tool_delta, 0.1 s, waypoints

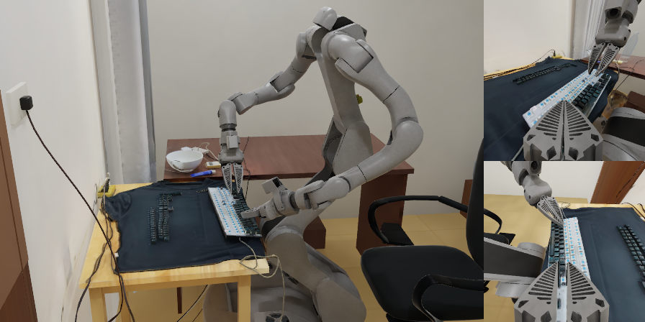R -30 785 1819, 10 82 -57, -99 0 -17, 19. L 9 810 1649, -70 47 54, 60 -1 80, 0. Camera 874, 0 34 94, 100 0 0

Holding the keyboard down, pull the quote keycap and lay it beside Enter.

R503502506502499496501 L498503503499500502500
